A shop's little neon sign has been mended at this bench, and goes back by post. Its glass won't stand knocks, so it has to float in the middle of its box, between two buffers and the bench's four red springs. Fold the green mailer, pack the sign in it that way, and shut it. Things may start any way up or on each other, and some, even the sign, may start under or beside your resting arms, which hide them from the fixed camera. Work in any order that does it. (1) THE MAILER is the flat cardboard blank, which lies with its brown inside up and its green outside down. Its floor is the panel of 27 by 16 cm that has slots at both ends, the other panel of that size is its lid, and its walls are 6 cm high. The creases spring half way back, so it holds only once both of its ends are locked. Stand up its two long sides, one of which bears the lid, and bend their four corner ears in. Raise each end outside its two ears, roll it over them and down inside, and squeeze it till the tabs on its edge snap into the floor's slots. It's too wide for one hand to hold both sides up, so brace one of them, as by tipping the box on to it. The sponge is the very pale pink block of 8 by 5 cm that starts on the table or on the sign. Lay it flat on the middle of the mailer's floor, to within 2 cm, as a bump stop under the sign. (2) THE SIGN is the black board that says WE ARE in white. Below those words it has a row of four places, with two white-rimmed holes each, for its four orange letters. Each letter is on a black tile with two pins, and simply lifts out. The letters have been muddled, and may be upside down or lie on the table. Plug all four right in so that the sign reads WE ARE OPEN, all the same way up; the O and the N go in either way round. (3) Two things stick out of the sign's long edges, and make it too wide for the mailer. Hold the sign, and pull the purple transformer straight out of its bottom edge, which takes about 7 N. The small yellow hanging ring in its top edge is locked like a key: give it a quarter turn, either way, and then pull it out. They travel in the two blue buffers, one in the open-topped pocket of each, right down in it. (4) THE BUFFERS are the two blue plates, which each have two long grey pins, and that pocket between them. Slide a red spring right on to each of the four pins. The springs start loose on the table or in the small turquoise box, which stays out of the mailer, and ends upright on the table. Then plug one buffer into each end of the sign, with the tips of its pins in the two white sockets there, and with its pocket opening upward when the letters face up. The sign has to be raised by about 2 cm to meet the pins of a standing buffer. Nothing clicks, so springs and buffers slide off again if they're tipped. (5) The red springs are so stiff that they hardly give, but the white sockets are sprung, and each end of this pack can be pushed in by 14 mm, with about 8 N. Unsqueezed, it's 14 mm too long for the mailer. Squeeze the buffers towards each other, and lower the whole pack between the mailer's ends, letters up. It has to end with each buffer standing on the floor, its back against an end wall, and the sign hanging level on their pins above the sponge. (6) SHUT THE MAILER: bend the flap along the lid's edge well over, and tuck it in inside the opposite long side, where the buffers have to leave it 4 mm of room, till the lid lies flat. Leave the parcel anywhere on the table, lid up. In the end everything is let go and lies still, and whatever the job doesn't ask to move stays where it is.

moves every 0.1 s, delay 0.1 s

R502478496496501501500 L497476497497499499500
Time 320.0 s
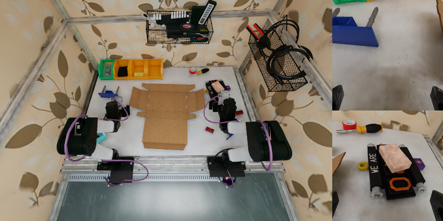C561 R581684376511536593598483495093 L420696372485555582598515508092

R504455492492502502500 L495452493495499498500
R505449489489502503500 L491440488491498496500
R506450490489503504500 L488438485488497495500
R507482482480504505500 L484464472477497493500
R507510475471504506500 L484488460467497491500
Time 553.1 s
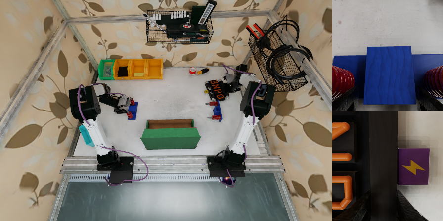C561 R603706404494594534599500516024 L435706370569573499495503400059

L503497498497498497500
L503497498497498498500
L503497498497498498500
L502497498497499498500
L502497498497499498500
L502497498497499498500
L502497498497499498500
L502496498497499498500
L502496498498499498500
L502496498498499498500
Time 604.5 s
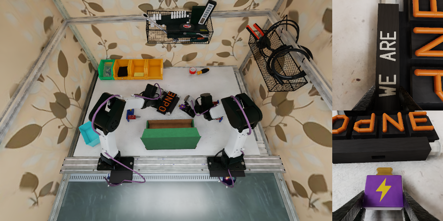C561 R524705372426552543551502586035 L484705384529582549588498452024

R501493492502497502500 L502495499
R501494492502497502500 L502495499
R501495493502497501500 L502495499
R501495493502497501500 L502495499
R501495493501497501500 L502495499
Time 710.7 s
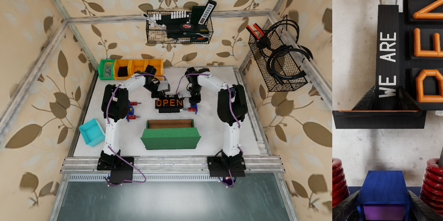C561 R540696376498600501500499600044 L495695388558581500501500400024

R500502498
R501502498
R501501498
R499498499
R497495500501500499490
R497495501
R498495501
R498495501
R499495501
R499495501
R499495501
R500496502
R500496502
R500496502
R500495502
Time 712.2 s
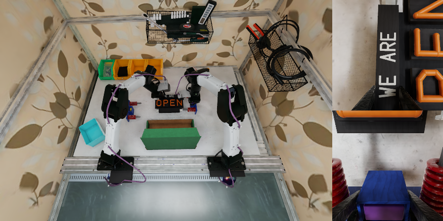C561 R540696375498600501499499600044 L495695388558581500501500400024

R501496502
R501496502
R501497501
R501497501
R501497501
R501497501
R502498500
R502498500
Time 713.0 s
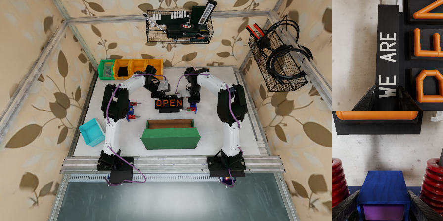C561 R539695376498600501500499600044 L495695388558581500501500400024

hold
hold
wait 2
R510501500499501499490
R518503500
R525505499498501500490
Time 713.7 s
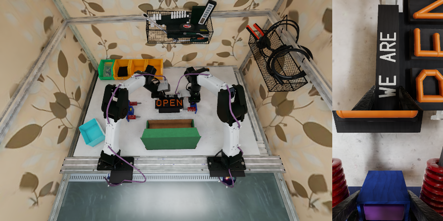C561 R540695376499600501500499600044 L495695388558581500501500400024

R529507498
R525507496
R510504495
R495499497501496502490
R489497498502496502490
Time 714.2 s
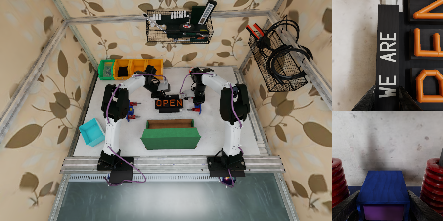C561 R547697375500600498503502600044 L495695388558581500501500400024

R488497498502496502490
R488497499502497502490
R489497500502499502490
R490497502
R489497502
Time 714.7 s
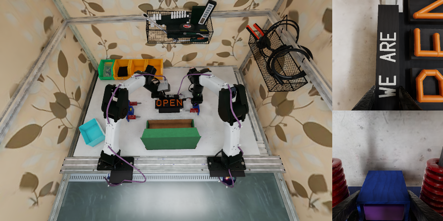C561 R544697374500600498500502600044 L495695388558581500501500400024

R490497503
R492498503
R495498503
R497499503
R497499503
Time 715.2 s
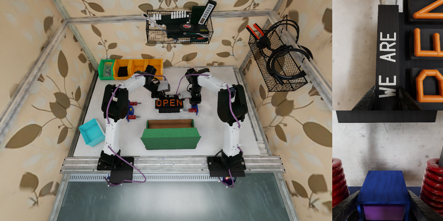C561 R542697374500600499500501600044 L495695388558581500501500400024

R497499503
R497500503
R498500503
R498500502
R498500502
R498500502
R498500502
R498500502
R498500502
R498500502
R498500502
R498500502
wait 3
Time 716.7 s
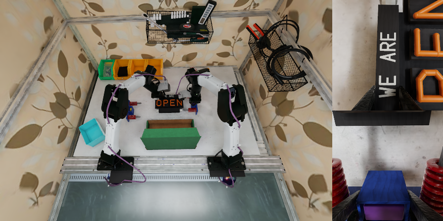C561 R541696375499600500500500600044 L495695388558581500501500400024

hold
R497498501
R495496502502499499490
R496497501
R497500498
R499501497
R501501498
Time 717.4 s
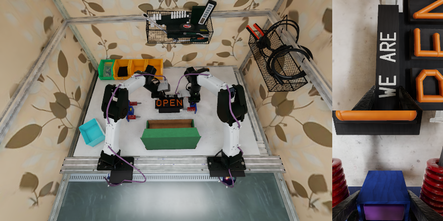C561 R539695376498600502499498600044 L495695388558581500501500400024

R502501498
R502501498
R502501498
R502501498
R502501498
R502501499
R502501499
R502501499
R502501499
R502501499
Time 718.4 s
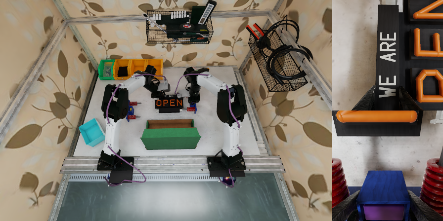C561 R539695376499600502499498600044 L495695388558581500501500400024

R502501499
R502501499
R501501498
R501501498
R501501498
R501501498
R501501498
R501501498
R501501498
R501501498
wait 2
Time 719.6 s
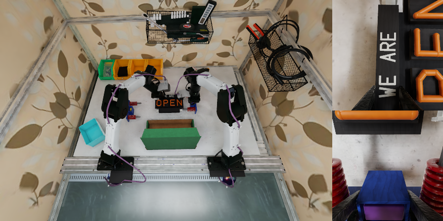C561 R540695376499600502499498600044 L495695388558581500501500400024

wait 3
R509500501499501501490
R518501501
R524502501498501502490
R527501501
R519497503501499503490
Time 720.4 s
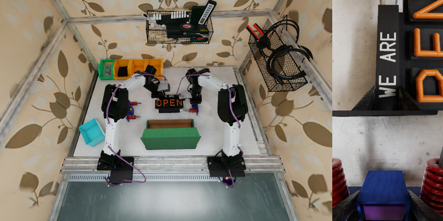C561 R544698374501600498501502600044 L495695388558581500501500400024

R502493503502498504490
R488490503503496504490
R482488504504497504490
R482488504504497504490
R482488505503498504490
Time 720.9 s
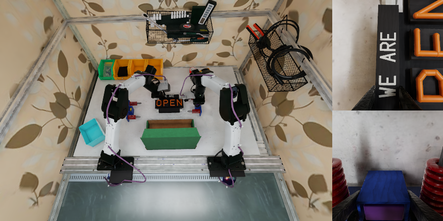C561 R547700374501600496501504600044 L495695388558581500501500400024

R484487507503499504490
R484487507503500504490
R483488507503500504490
R485490505502500504490
R488491505502500504490
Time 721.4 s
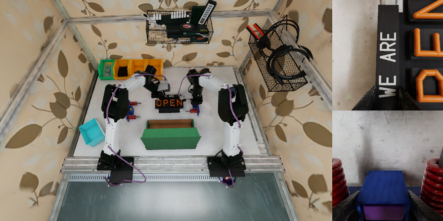C561 R544698374501600498499502600044 L495695388558581500501500400024

R490492506502501504490
R492492506501501503490
R492492506502501503490
R492492506502500503490
R492493505501500503490
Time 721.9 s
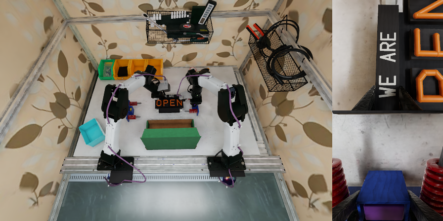C561 R543698374501600498500502600044 L495695388558581500501500400024

R493492505501500503490
R493492505501500503490
R493492505501500503490
R493492505501500503490
R493493505501500503490
R493494504501500503490
R495498501
R497500499
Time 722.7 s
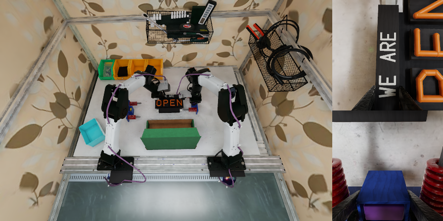C561 R542696376499600500500500600044 L495695388558581500501500400024

R497500499
R498500499
R498500499
R498500499
R497500499
R498500499
R498500499
R498500499
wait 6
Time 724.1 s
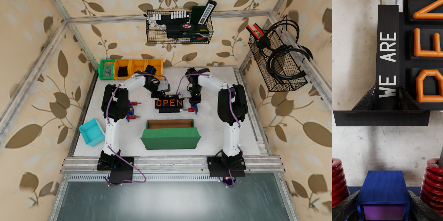C561 R541696375498600500500500600044 L495695388558581500501500400024

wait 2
R498497503501500499490
R496494504502500498490
R496495504
R499499502
R503503500
R503504500
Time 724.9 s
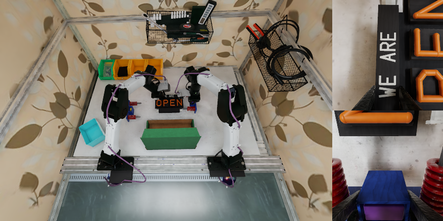C561 R539694376497600502500498600044 L495695388558581500501500400024

R503504500
R503504501
R503504501
R503504501
R503504501
R503504501
R503504501
R503504501
R503502501
R502501501
hold
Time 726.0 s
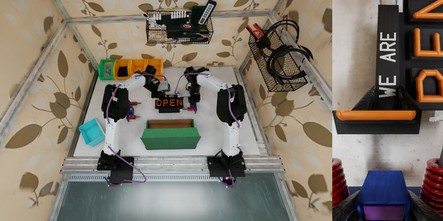C561 R539695376499600501500499600044 L495695388558581500501500400024

hold
R501502499
R500504498499500501490
R500505497
R500507496
R500507496
R500507496
R500507496
R500507496
R500506496
R499502498
hold
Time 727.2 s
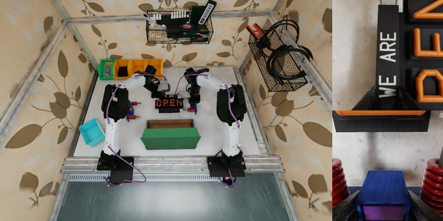C561 R540697375500600500500500600044 L495695388558581500501500400024

R498499500
R498499500
hold
hold
R498499499
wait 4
R495499499
R490498499
R485498500
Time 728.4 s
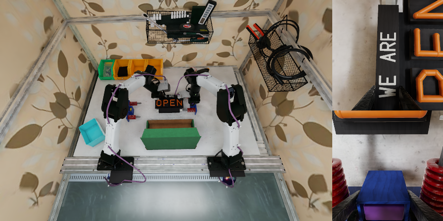C561 R539697375499600500500500600044 L495695388558581500501500400024

R480498500
R478498502
R477497502
R481497501 L502499501
R486497501499501502490 L505498500500501499490
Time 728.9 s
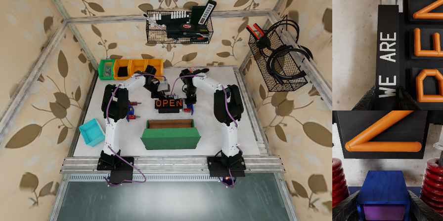C561 R533697375499600501499499600044 L494695388557582500500500400024

R491496502 L507497499500501498490
R492496502499500503490 L508496500501501497490
R491496503500499503490 L508495501501501497490
R495496503500500502490 L506496501
R498496503500500501490 L503497502500500498490
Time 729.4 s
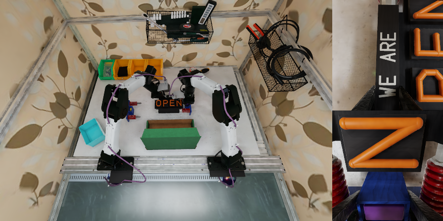C561 R531697375497600500500500600044 L494695388557582500500500400024

R500496503499500500490 L501497502
R503497503499501499490 L499498503500499499490
R503497503 L499498502
R502497502 L501498502
R501497502 L501498501
R501497502 L502498501
R502497502 L501498501
R502497502 L502498501
R501497502 L501498501
R501497502 L502498501
R501497502 L502498501
R502497502 L502498501
R502497502 L501498501
R501497502 L501498501
R501497501 L501498501
R500497501 L502498501500500499514
R501497501 L502498501500500499511
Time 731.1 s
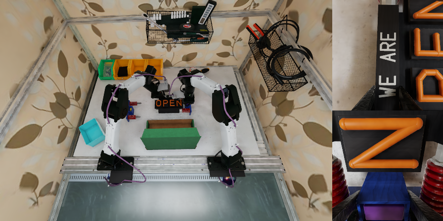C561 R531697375497600500500500600044 L494695388557582500501500400024

R501497502 L502498501500500499510
R500495503
R499492505 L498501502
R498491506503500501490 L498502502
R498490507503500501490 L498492501
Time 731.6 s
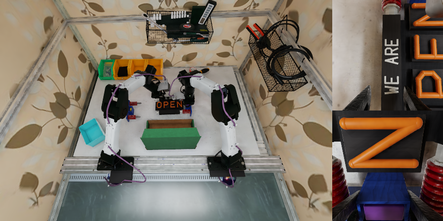C561 R532699373499600497500503600044 L495694388559581500500500400034

R498490507503500501490 L498483500
R498490507503500501490 L497474499
R498490507503500501490 L496470496
R498490507503500501490 L481478488498499507500
R498491507503500501490 L466486480499498512500
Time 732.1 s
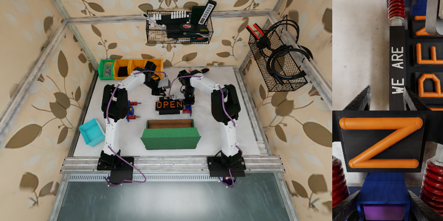C561 R532698373499600497500503600044 L496688390560580502500502400034

R499494505 L453493475499497516500
R500497502 L453498479500497516500
L448502481501497518500
L446507481501497519500
L441511475499498522500
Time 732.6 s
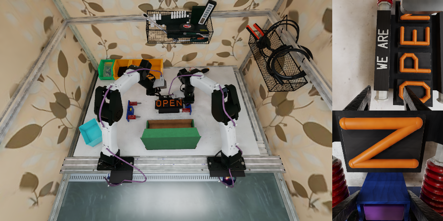C561 R531697375499600499500501600044 L487682385552585504503503400034

L449507479500498519500
L448504480500499519500
L445505478499499520500
L440507474498500522500
L447508477498500520500
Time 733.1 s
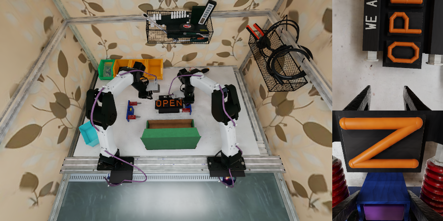C561 R531697375499600499500501600044 L473683379539592506505505400034

L446507476497500520530
L445506474496501521530
L440507470495501522519
L447506473495501520500
L446505472495502520500
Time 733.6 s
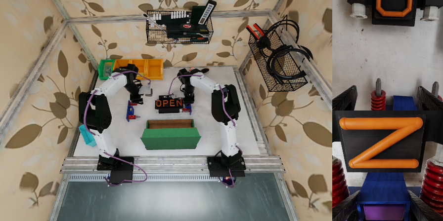C561 R531697375499600499500501600044 L458683374523597506505505400063

L447505472494502520500
L446506470493502520500
L449505472493502519500
L459504475494502516500
L470510480494503513500
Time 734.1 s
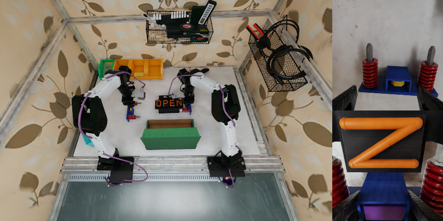C561 R531697375499600499500501600044 L445683370510599505505505400063

L478515483494502510500
L481519485495502509500
L483519487495501508500
L484519490496501508500
L485517493497501507500
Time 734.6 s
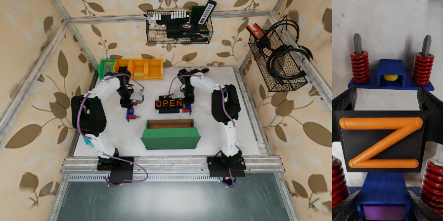C561 R531697375499600499500501600044 L442686367506600503503502400063

R500498500 L485519493496501507500
R500498501 L485520492496501507500
R500498501 L485519491495501507500
R499498501 L485518490495501507500
R499498501 L485516490494501507500
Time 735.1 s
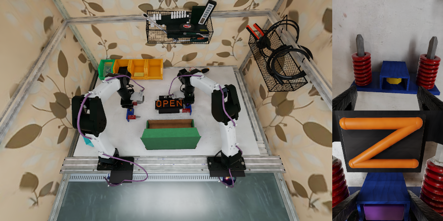C561 R531697375499600498500502600044 L442687368506600505503505400063

R499498501 L485516489494501508500
R499498501 L484515489494501508500
R500498501 L484515489494501508500
R500498501 L485515489494501507500
R500498501 L485515489494501507500
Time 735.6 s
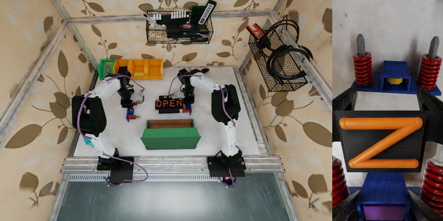C561 R531697375499600498500502600044 L442688369506600505503505400063

R499498501 L485515489494501507500
R499498501 L485515488494501507500
R499498501 L485515488494501507500
R500498501 L485515488494501507500
R499498501 L485515488494501507500
R500498501 L485515488494501507500
R500498501 L486513489494501507500
R500498501 L490509493496501505500
R499498501 L494504496497501503500
R499498501 L497501497
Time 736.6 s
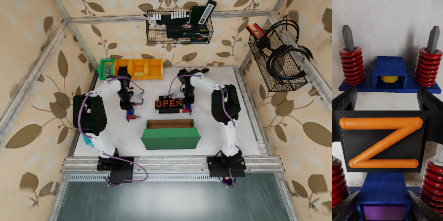C561 R531697375499600498500502600044 L439691367501600502502501400063

R499498501 L497501497
R500498501 L498501497
R500498501 L498500498
R500498501 L498500497
R500498501 L498500497
R500498501 L498500498
R499498501 L498500498
R499498501 L498500498
R499498501 L499500498
R500498501 L499500498
R500498501 L499500498
R500498501
R499498501
R499498501
R499498501
R501497503501500502490 L498507498
R501497505502500502490 L498513498
R501496505502500503490 L498516498
R502498504 L498517499
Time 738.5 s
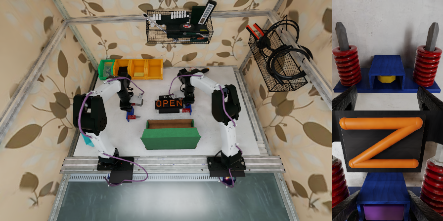C561 R531697375499600499500501600044 L438693365500600499502499400063

R502499503 L499513502
R501501502 L500510504
R500502501 L500510504
R499502500 L501511504
R499502500 L501512503
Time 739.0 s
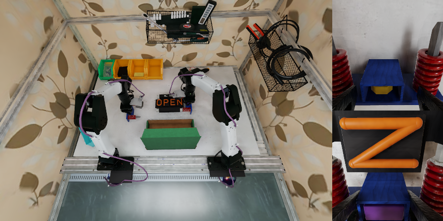C561 R532696375498600500501500600044 L438697365500600498502498400063

R499502500 L501509503
R499502500 L501505503
R499502500 L501502503
R499502500 L501502502
L501502502
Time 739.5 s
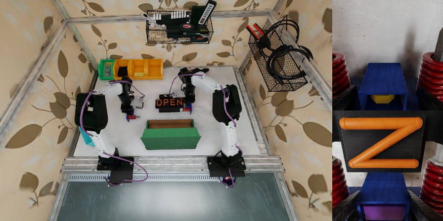C561 R532696376498600500500500600044 L438699365500600499502499400063

L501502502
L501502501
L500502501
L500502501
hold
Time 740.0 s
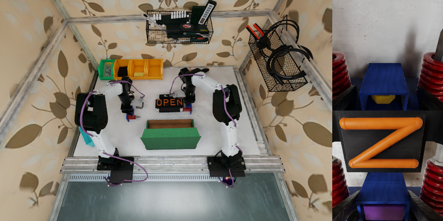C561 R532696376497600500500500600044 L438700365500600499502499400063

hold
hold
hold
hold
hold
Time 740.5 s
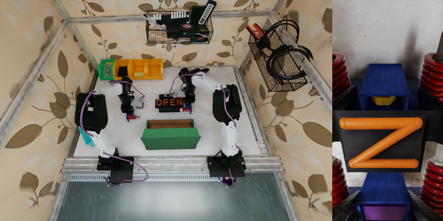C561 R532696376496600500500500600044 L438700365500600499502499400063

hold
hold
hold
L500500500500500500460
L500500500500500500460
